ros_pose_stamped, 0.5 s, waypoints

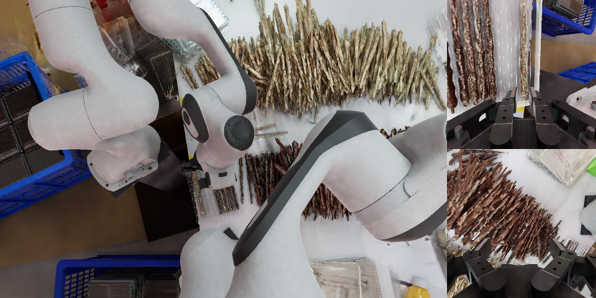R 331 -223 309, -1 -3 -100, -100 0 1, 85. L 94 51 38, -32 15 -94, -84 41 35, 18. Camera 73 -97 994, 12 14 -98, 77 -64 0
right_pose: {position: {x: 0.3311, y: -0.2226, z: 0.3087}, orientation: {x: 0.706, y: -0.708, z: 0.006, w: 0.015}}
right_gripper: {position: 0.0850}
left_pose: {position: {x: 0.0941, y: 0.0512, z: 0.0379}, orientation: {x: 0.523, y: -0.834, z: -0.149, w: 0.098}}
left_gripper: {position: 0.0183}

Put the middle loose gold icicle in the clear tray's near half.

left_pose: {position: {x: 0.1384, y: 0.0502, z: 0.0887}, orientation: {x: 0.732, y: -0.668, z: -0.111, w: 0.068}}
left_gripper: {position: 0.0293}
